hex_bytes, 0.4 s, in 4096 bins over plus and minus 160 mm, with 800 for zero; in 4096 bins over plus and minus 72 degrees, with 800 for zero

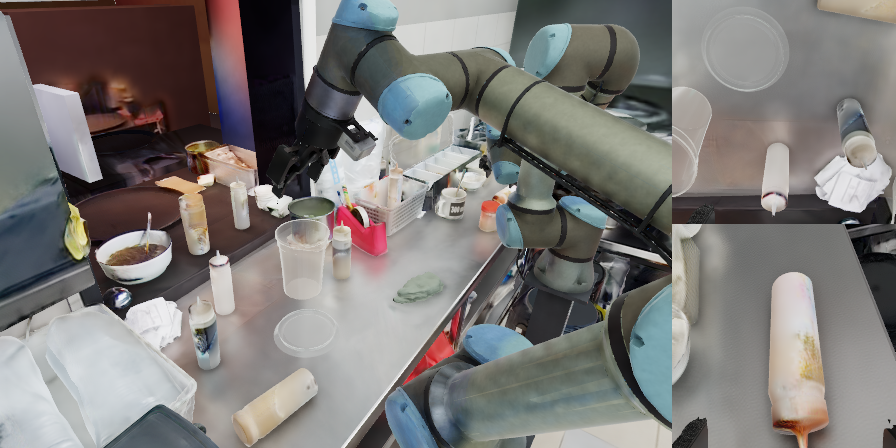R 589 612 1445, 33 78 53, 70 18 -69, 87. L -71 301 687, -37 88 28, -60 1 -80, 87. Camera 732, 0 48 88, 100 0 0

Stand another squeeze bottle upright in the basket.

7DF80E8868077FC7FA01080080080080080080000C
